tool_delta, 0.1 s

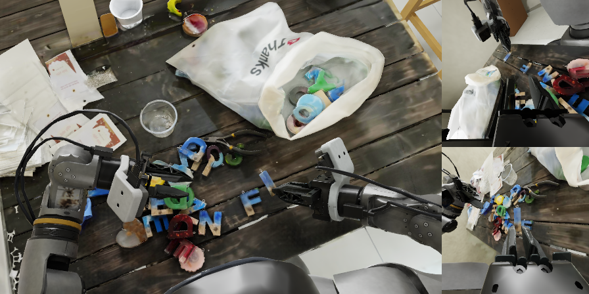R 99 611 128, -79 56 26, 61 66 43, 10. L -59 590 131, 93 35 -9, -30 60 -75, 21. Camera 701, 0 95 32, 100 0 0

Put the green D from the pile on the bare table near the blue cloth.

R495510501489498496490 L497507504486496515499
